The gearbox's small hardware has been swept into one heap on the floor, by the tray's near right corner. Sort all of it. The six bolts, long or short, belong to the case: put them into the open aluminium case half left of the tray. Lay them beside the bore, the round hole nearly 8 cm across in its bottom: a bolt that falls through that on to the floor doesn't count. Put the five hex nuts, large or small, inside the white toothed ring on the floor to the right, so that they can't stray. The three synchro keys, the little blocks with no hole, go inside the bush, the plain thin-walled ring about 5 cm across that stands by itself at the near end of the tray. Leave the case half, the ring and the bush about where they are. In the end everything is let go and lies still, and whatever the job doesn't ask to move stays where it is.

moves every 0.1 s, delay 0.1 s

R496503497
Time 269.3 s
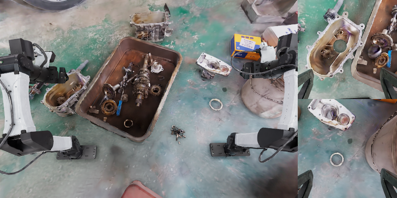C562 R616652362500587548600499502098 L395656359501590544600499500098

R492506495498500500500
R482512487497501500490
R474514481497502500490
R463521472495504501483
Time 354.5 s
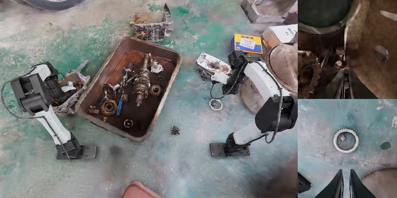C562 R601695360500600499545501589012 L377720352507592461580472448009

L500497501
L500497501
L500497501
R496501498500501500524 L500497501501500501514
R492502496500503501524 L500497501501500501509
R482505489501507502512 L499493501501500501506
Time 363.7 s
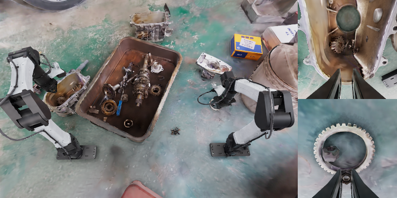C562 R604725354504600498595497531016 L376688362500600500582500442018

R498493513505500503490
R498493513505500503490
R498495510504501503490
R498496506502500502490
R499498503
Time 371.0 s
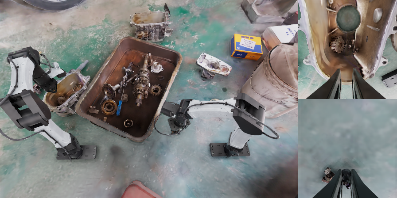C562 R538725324498600502594501534015 L376688362500600500582500442018

R504468505504500509490
R519483511502499504490
R531492517501499500490
R550498526501499497490
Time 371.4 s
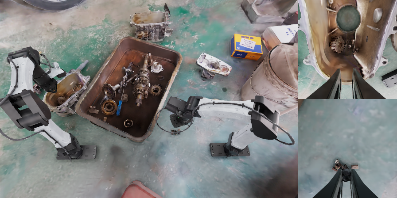C562 R538716327488599507594509533015 L376688362500600500582500442018

R561499529500498496490
R569498533501496496490
R570497534501494496490
R571498533501492496490
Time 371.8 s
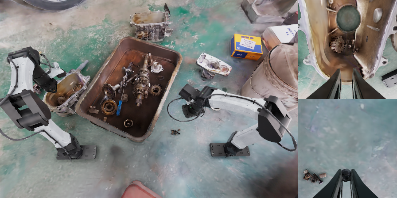C562 R557715340493599508596505527015 L376688362500600500582500442018

R571499533501491496490
R569499531501491496490
R566499529500490496490
R557498526500490497490
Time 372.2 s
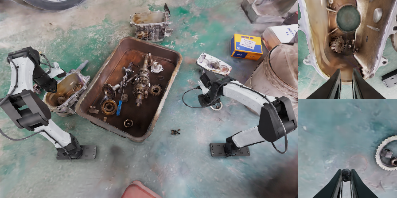C562 R580715354497599510597501526015 L376688362500600500582500442018

R549497527500490497490
R538499524500491498490
R531502520499492498490
R520511512497493499490
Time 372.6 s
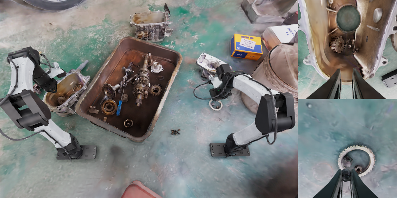C562 R596715363500600509596498529015 L376688362500600500582500442018

R512518509495495500490
R506516505496496500490
R503511504497498500490
R503503504
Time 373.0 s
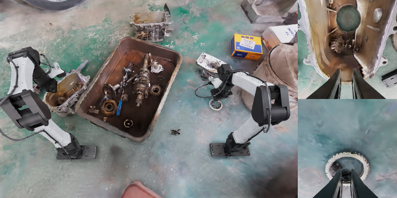C562 R599722364501600502594499533015 L376688362500600500582500442018

R503499504
R503497504
R503497504
R503497504
R503497504
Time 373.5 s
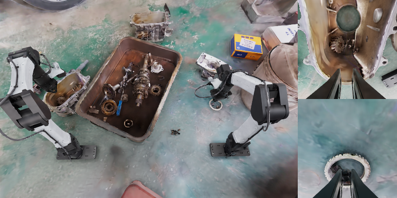C562 R599723364501600501594499534015 L376688362500600500582500442018

R502497503
R501498502
hold
hold
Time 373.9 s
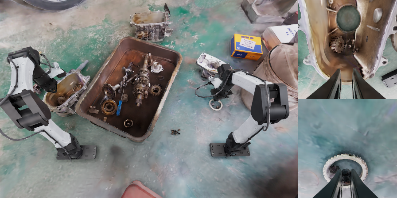C562 R600722365501600502594499534015 L376688362500600500582500442018

hold
hold
R499506500499500501490
R500512500497500501490
R500515499496500500490
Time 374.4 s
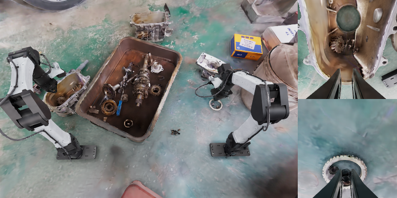C562 R600723366501600503594499534015 L376688362500600500582500442018

R499515497495500500490
R499509498497500500514
R499505498498500500508
R499503499499500500505
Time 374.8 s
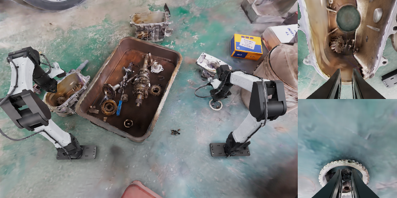C562 R600726366501600499594499534020 L376688362500600500582500442018

R499502499
R499502499
R499502499
R499503499
R499493501503500501500
